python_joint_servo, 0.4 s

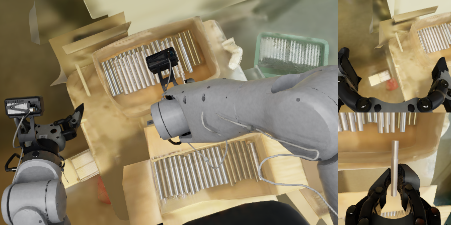R joints 32 -99 -60 -93 91 42 0, 439 -75 135, 36 -18 -91, 9 -97 23, 10. L joints 89 -85 -93 -127 77 -7 -63, 457 233 245, 81 -15 -56, -16 -99 2, 121. Camera 227 28 1170, 16 -4 -99, -26 -97 0
right.servo_j([0.560, -1.719, -1.044, -1.618, 1.592, 0.735, 0.001])
right.gripper.move(0.010)
left.servo_j([1.558, -1.480, -1.619, -2.221, 1.345, -0.115, -1.101])
left.gripper.move(0.121)

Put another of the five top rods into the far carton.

right.servo_j([0.313, -1.848, -1.175, -1.041, 1.399, 0.580, 0.340])
right.gripper.move(0.000)
